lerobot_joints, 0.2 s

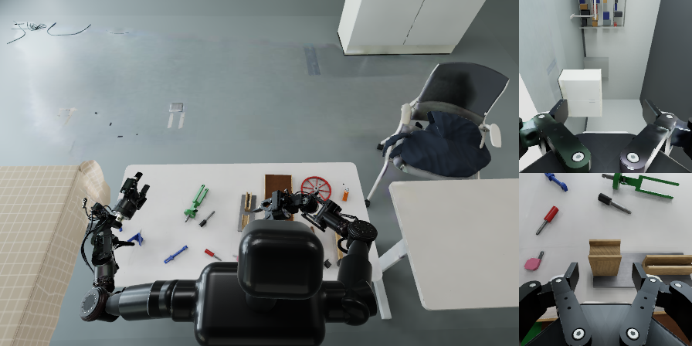R joints 59 -14 15 59 -135 10 42, 384 19 102, 4 76 -65, 100 -6 0, 67. L joints 0 47 -88 -66 33 -37 -15, 465 455 281, 95 -31 0, 0 0 100, 88. Camera -134 13 1267, 54 -1 -84, 1 -100 2
{"right_j1.pos": 58.6, "right_j2.pos": -14.0, "right_j3.pos": 15.1, "right_j4.pos": 58.8, "right_j5.pos": -134.7, "right_j6.pos": 10.2, "right_j7.pos": 42.3, "right_grip.pos": 76, "left_j1.pos": 0.0, "left_j2.pos": 47.0, "left_j3.pos": -88.1, "left_j4.pos": -66.4, "left_j5.pos": 33.4, "left_j6.pos": -37.2, "left_j7.pos": -14.8, "left_grip.pos": 100}

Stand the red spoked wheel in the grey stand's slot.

{"right_j1.pos": 58.4, "right_j2.pos": -10.4, "right_j3.pos": 14.6, "right_j4.pos": 55.5, "right_j5.pos": -135.4, "right_j6.pos": 9.4, "right_j7.pos": 41.5, "right_grip.pos": 75, "left_j1.pos": 0.0, "left_j2.pos": 47.0, "left_j3.pos": -88.1, "left_j4.pos": -66.4, "left_j5.pos": 33.4, "left_j6.pos": -37.2, "left_j7.pos": -14.8, "left_grip.pos": 100}
